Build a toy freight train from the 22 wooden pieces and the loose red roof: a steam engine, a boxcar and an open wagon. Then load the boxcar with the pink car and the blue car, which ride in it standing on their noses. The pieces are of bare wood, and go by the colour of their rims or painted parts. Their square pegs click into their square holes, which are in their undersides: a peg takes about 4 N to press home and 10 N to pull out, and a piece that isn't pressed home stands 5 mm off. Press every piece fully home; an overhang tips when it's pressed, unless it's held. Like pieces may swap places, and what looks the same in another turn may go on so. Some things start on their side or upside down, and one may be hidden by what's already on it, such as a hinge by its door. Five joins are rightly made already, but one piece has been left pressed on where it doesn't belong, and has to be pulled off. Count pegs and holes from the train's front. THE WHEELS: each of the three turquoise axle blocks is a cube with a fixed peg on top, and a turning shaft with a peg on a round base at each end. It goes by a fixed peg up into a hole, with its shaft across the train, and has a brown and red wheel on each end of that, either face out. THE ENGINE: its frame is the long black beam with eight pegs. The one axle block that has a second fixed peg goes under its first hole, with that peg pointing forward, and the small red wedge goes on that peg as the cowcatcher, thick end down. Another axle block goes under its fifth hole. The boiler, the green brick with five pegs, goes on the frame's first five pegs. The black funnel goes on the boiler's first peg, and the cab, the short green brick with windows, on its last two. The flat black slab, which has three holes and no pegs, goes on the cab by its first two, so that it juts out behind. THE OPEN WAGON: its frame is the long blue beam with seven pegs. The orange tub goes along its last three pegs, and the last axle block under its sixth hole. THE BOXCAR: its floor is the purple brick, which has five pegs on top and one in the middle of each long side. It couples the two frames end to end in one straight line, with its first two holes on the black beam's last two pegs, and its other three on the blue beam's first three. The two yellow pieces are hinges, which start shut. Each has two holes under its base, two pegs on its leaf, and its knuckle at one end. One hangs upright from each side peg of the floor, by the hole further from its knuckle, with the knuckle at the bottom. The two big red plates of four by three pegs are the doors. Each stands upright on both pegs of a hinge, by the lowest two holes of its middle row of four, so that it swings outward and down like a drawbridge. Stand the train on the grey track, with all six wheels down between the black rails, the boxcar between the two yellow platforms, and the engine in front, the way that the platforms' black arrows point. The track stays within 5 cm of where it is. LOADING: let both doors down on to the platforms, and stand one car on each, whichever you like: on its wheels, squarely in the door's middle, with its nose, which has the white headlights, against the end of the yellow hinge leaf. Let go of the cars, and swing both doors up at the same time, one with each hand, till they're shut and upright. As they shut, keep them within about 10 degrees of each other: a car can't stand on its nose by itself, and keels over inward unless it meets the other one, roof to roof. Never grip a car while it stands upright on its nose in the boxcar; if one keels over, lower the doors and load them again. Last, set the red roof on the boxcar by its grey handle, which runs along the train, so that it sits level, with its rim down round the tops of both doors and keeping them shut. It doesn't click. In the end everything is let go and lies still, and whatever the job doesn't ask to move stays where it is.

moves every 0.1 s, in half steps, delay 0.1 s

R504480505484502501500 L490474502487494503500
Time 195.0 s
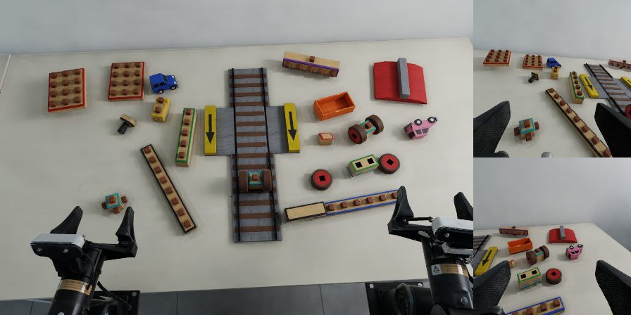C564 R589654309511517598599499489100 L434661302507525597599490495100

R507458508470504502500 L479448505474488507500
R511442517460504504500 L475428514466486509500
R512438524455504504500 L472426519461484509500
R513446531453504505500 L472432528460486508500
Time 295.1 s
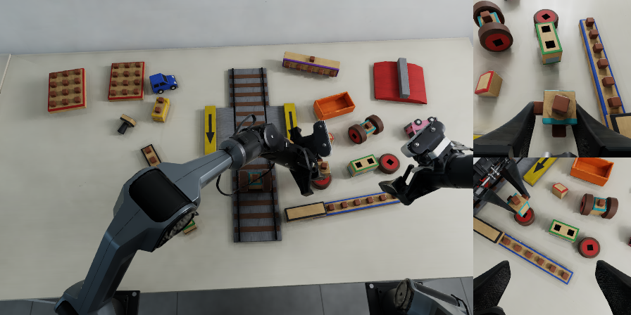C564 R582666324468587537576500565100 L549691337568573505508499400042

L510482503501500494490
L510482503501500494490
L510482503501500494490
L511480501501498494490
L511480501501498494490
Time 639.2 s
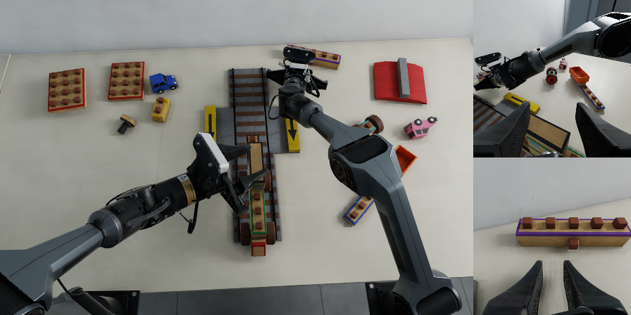C564 R543698418522551583597500475025 L508652324584525548550501413055

hold
hold
hold
hold
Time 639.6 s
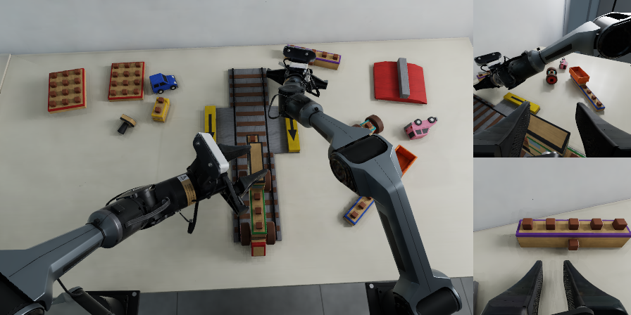C564 R543697418522551583597499474025 L508652324584525548550501413055

hold
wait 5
R494466481
R488430462
R486418457
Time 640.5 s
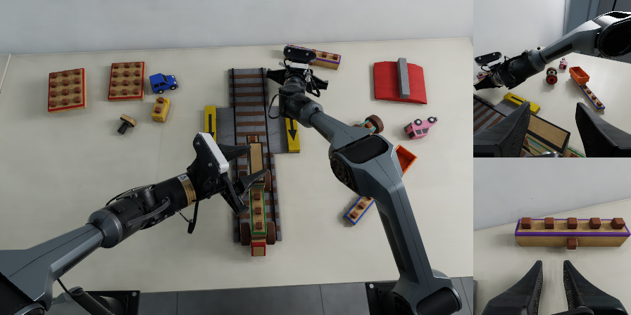C564 R543693416523551583596499474025 L508652324584525548550501413055

R481418463502496501500
R488456480
R497490492
R502508501
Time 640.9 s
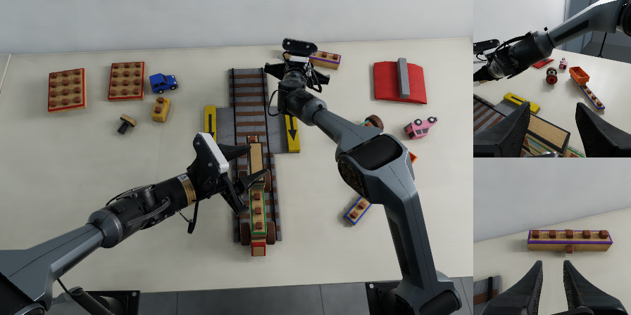C564 R540685413522550584597500475025 L508652324584525548550501413055

R504514505
R505518507
R505518507
R503510506
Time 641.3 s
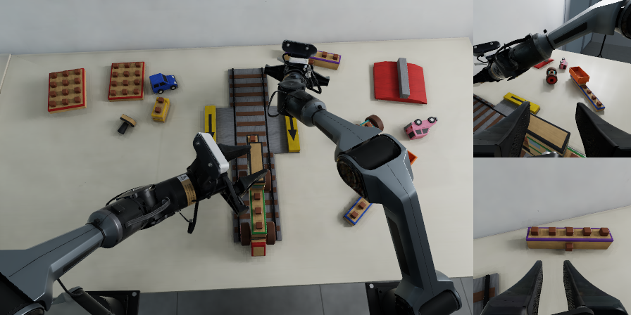C564 R541688413522551583597498475025 L508652324584525548550501413055

R501502507
R499498506
R499498506
R500498504
